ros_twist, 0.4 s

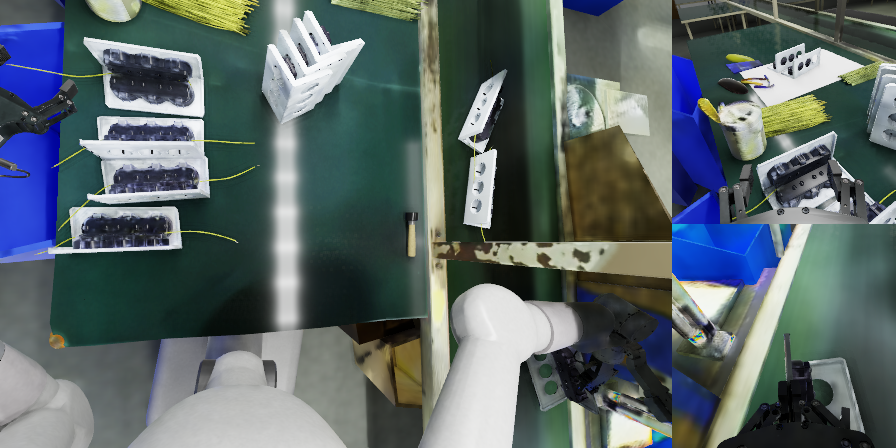R 62 -821 133, -74 -46 -48, -44 88 -16, 3. L 466 312 229, 93 -26 -25, -28 -96 -3, 70. Camera 297 37 701, 9 -28 -96, 13 -95 29

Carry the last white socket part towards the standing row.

right_twist: {linear: {x: -0.011, y: -0.025, z: 0.058}, angular: {x: 0.12, y: 0.32, z: 0.40}}
right_gripper: {position: 0.000}
left_twist: {linear: {x: 0.000, y: 0.000, z: 0.000}, angular: {x: 0.00, y: 0.00, z: 0.00}}
left_gripper: {position: 0.070}
